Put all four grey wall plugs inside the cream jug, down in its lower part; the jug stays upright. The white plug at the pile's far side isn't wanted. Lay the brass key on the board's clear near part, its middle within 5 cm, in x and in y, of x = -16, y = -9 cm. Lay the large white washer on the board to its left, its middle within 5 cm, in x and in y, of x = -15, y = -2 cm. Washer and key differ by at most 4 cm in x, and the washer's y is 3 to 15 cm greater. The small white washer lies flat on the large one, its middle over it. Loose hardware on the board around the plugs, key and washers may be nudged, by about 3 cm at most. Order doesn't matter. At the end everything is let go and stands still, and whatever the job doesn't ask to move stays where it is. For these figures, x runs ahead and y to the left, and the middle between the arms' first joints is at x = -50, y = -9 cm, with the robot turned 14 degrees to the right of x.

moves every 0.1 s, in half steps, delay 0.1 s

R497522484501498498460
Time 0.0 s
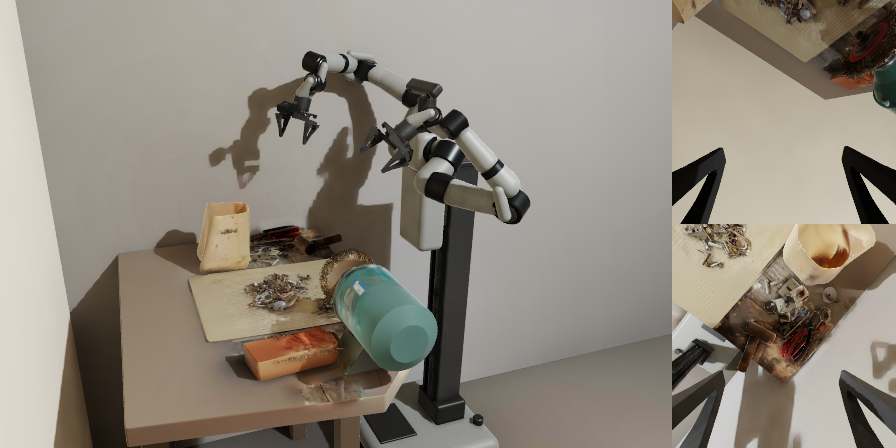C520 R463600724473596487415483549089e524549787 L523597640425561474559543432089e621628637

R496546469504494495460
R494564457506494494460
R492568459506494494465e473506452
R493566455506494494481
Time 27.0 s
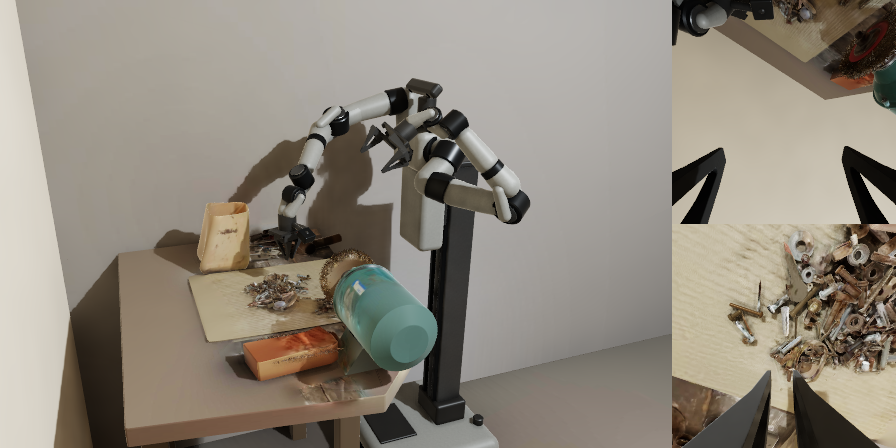C520 R463683667501600499427500431017e500587736 L523597640425561474559543432089e621628637

R503530491
R503524491
R497518490
R494516494
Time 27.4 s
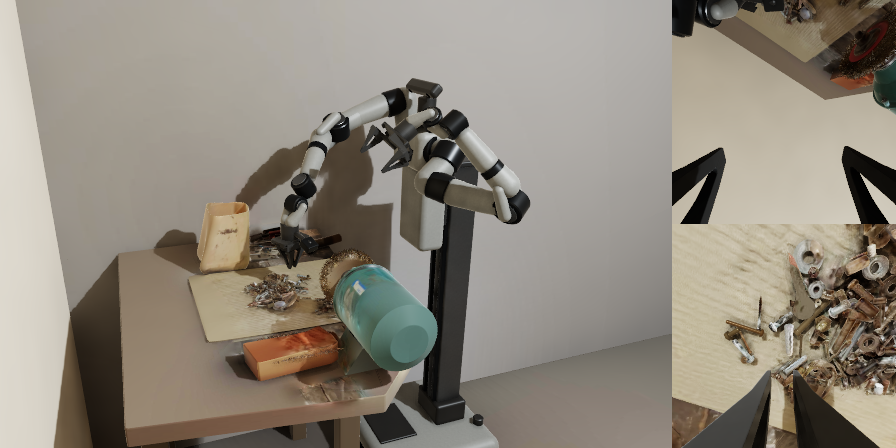C520 R465689666502600500427502431017e500592734 L523597640425561474559543432089e621628637

R493514495
R493514495
R493514495
R496514494
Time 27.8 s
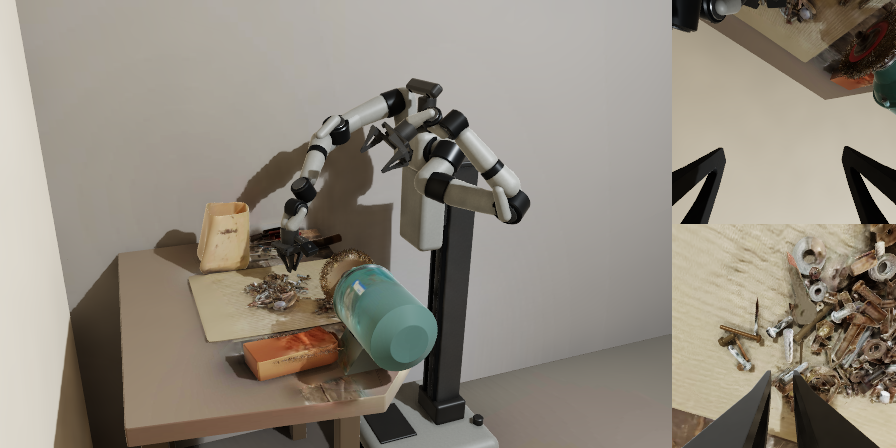C520 R465692666502600500427502432017e500594733 L523597640425561474559543432089e621628637

R496508494
R494502494
R494500494
R493500495
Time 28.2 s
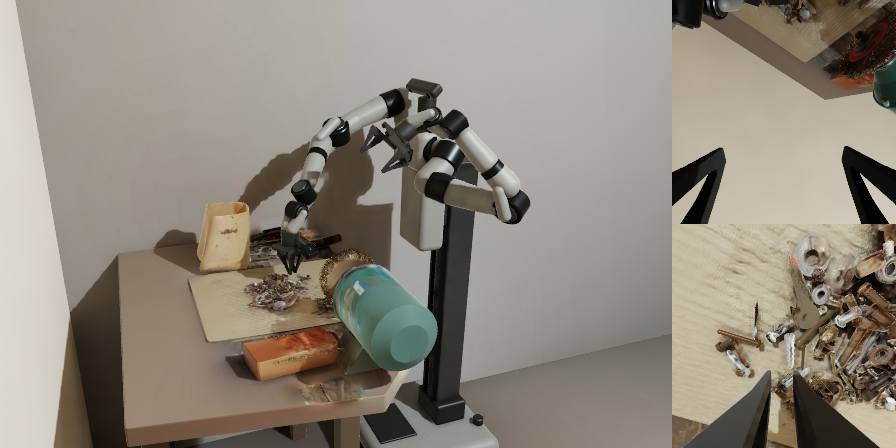C520 R465693666502600500427502432017e500595733 L523597640425561474559543432089e621628637

R494498494
R494498494
R495498496
hold
hold
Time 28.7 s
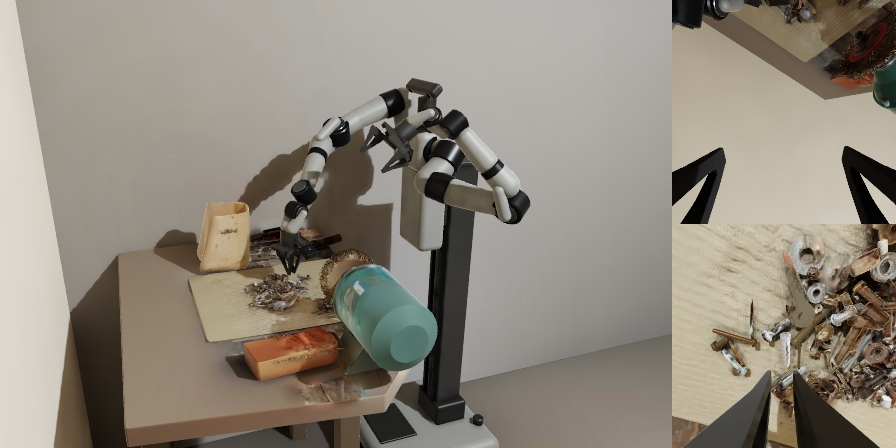C520 R464693666501600500427500432017e500596732 L523597640425561474559543432089e621628637

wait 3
R500516500500498500500
R498530499
R504534499
R507528498
R505522498
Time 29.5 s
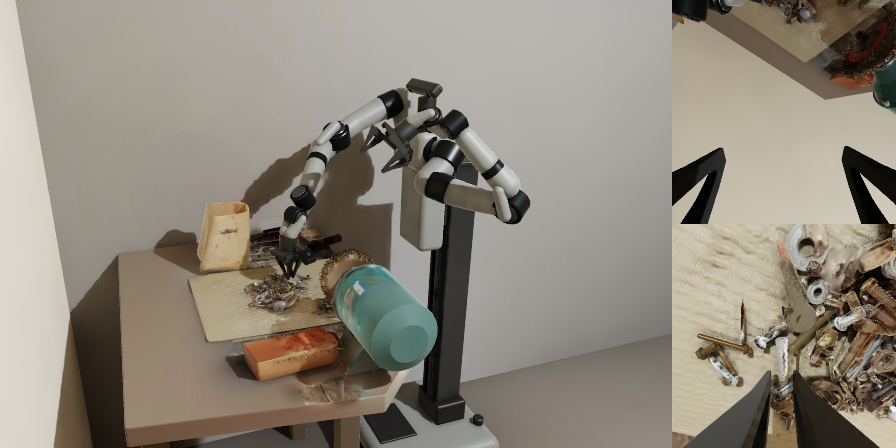C520 R464698666500600500427500432017e500599731 L523597640425561474559543432089e621628637

R504520499
R504512499
R504508499
R506508502501498498484
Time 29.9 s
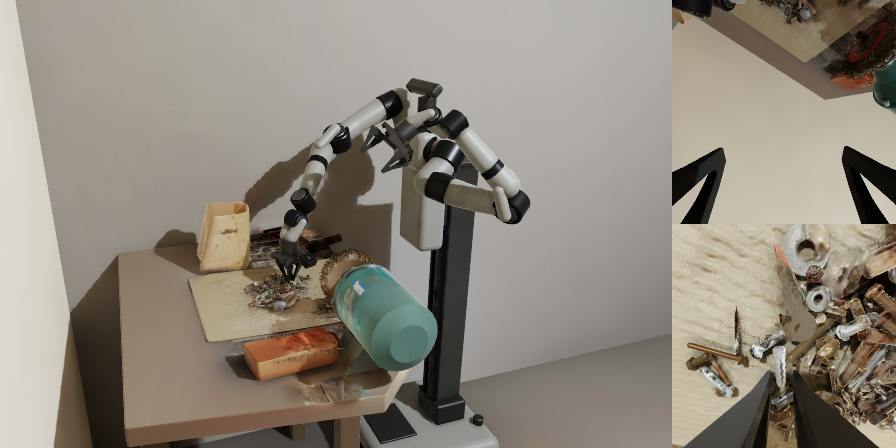C520 R463700665499600500427500431016e501600730 L523597640425561474559543432089e621628637

R506508502501498498484
R506506502501498498495
R505506504501500498495
R506504502501500498495
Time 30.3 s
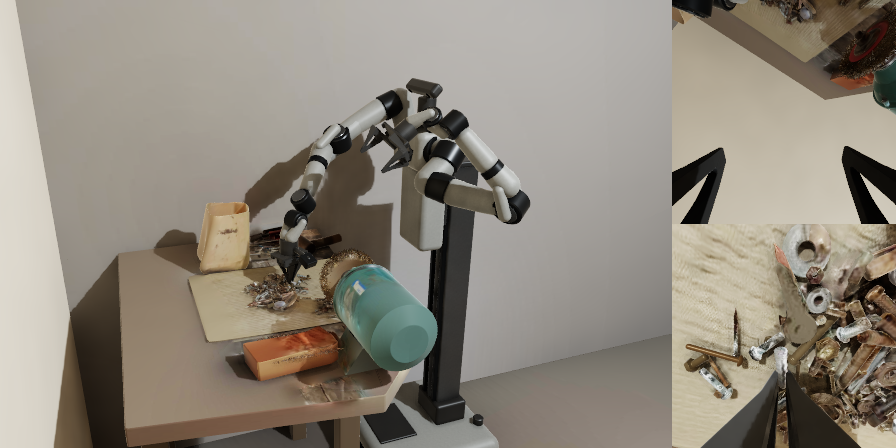C520 R463700665499600500428499431006e501600730 L523597640425561474559543432089e621628637

R505490504
R505474504
R502454501
R492438499
R489456500
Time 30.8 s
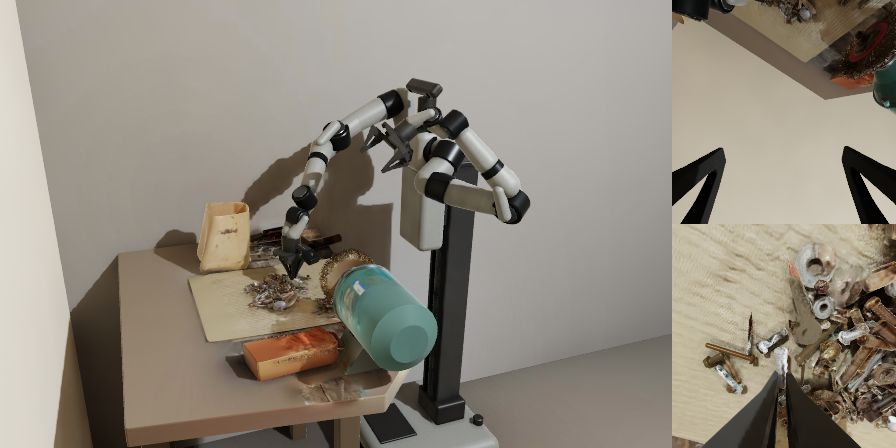C520 R465696665501600500429500430006e500598732 L523597640425561474559543432089e621628637

R493478502
R498490499
R498490499
R498490499
R498490499
R499492497
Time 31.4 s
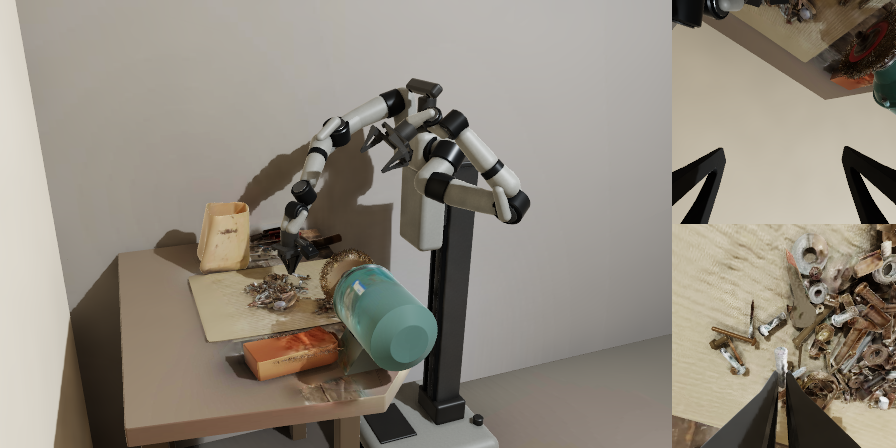C520 R464693666500600500429500430006e500595732 L523597640425561474559543432089e621628637

R499492497
R501496498
hold
hold
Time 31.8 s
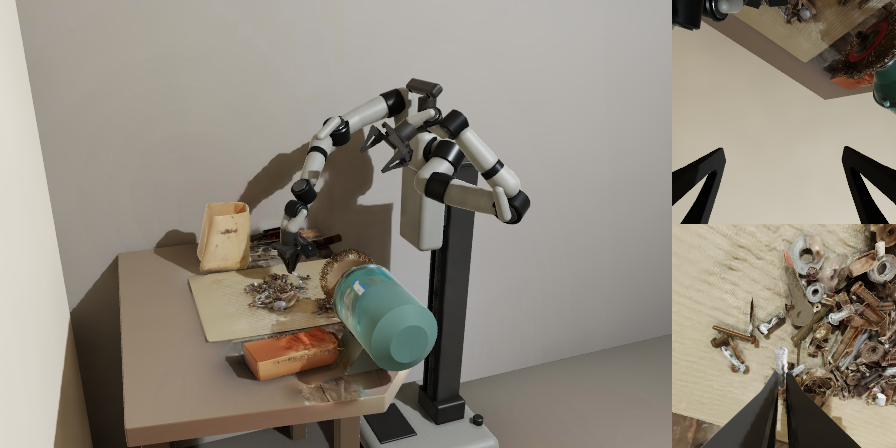C520 R464692665500600500428500430006e500594733 L523597640425561474559543432089e621628637

hold
R487474508497500501495
R472450518497502503495
R449420530496504505495
R441406538495504507495
R440400538494504506495
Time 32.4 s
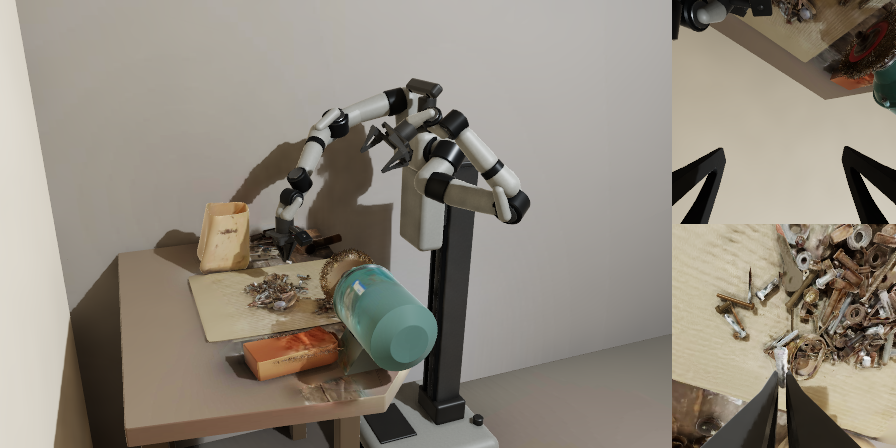C520 R459681669498600498427498432006e499587738 L523597640425561474559543432089e621628637

R442400536494504506495
R442402536494504506495
R444402537494504506495
R435410544492504505495
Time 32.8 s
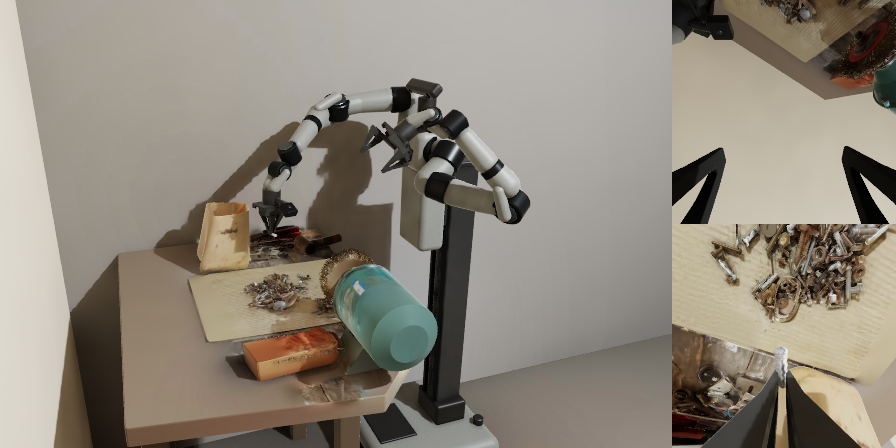C520 R447662677494600494425492435006e500576746 L523597640425561474559543432089e621628637

R430418551492504505495
R430444553494506506495
R432462554495508509495
R440476548495504507495
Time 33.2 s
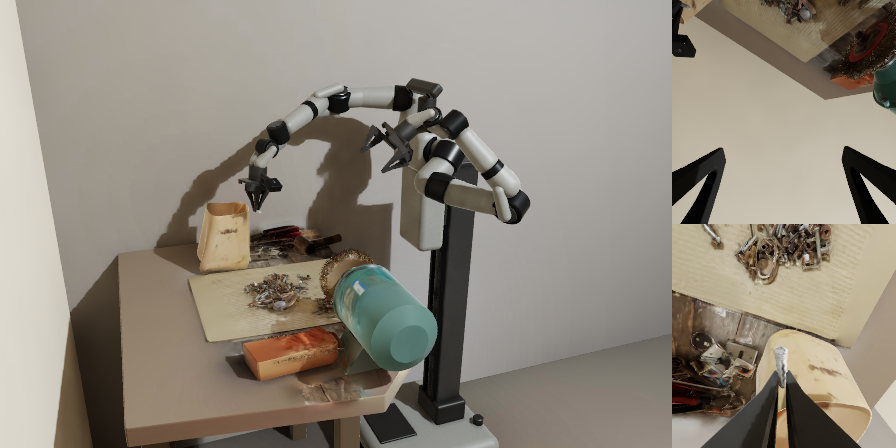C520 R435648685491599489423486438006e501571753 L523597640425561474559543432089e621628637

R459484530496502505495
R456492533496504505495
R449500541496504505495
R437500550494506506495
